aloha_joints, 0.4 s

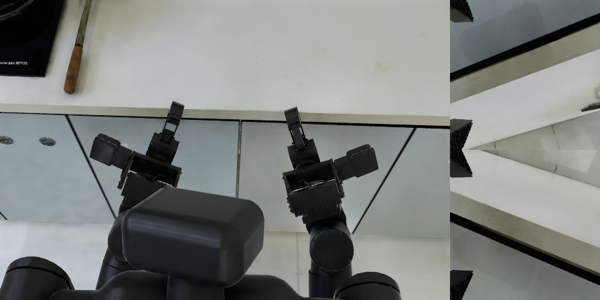R joints 9 -1 3 -136 -80 16 -57, 495 -171 348, 89 5 -45, -40 -36 -84, 82. L joints 7 1 -18 -132 69 5 58, 496 107 346, 89 -5 -45, 41 -35 84, 82. Camera -124 -40 1323, 49 2 -87, 5 -100 0
[0.115, 0.012, -0.318, -2.311, 1.207, 0.091, 1.013, 1.00, 0.148, -0.012, 0.055, -2.374, -1.388, 0.286, -0.996, 1.00]

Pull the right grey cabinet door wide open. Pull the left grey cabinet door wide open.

[-0.017, 0.008, -0.493, -2.174, 1.219, -0.271, 1.046, 1.00, 0.067, -0.008, 0.189, -2.294, -1.404, -0.022, -1.022, 1.00]
